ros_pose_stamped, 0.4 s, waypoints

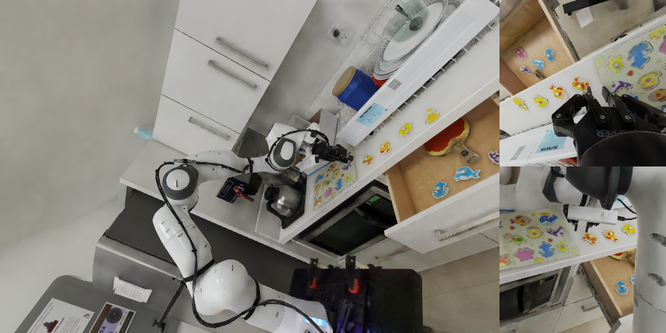R 606 -75 61, 7 -11 -99, 21 97 -9, 32. Camera -26 -774 567, 49 86 -16, 31 -34 -89
pose: {position: {x: 0.6056, y: -0.0753, z: 0.0612}, orientation: {x: 0.104, y: 0.992, z: -0.049, w: 0.043}}
gripper: {position: 0.0319}

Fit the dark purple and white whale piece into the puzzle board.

pose: {position: {x: 0.5732, y: -0.2396, z: 0.0623}, orientation: {x: 0.185, y: 0.982, z: -0.019, w: 0.039}}
gripper: {position: 0.0324}
